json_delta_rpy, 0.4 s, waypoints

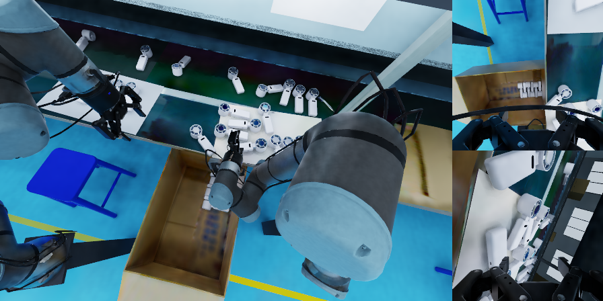R 366 -236 110, 84 -38 -38, 48 21 86, 88. L 340 120 292, -10 -24 -97, 91 -41 1, 87. Camera 19 -95 769, 41 -11 -90, -12 -99 6

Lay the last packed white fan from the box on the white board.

{"right": {"position": {"x": 6.6, "y": 6.1, "z": 5.0}, "rotation": {"roll": 0.7, "pitch": 0.5, "yaw": -0.1}}, "left": {"position": {"x": 0.1, "y": 0.2, "z": 0.0}, "rotation": {"roll": 0.0, "pitch": 0.3, "yaw": -0.1}}}
